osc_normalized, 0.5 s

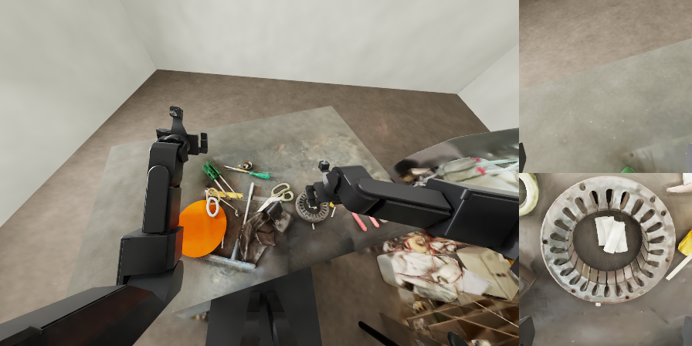R 387 -195 115, -2 0 -100, 9 -100 -1, 92. L 594 276 218, 86 10 -50, 2 -99 -16, 99. Base. Camera 219 25 604, 50 0 -87, 0 -100 0

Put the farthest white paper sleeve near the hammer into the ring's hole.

[-0.010, 0.016, 0.084, 0.002, -0.009, 0.052, -1.00, 0.000, 0.000, 0.000, 0.000, 0.000, 0.000, -0.99, 0.000, 0.000, 0.000]
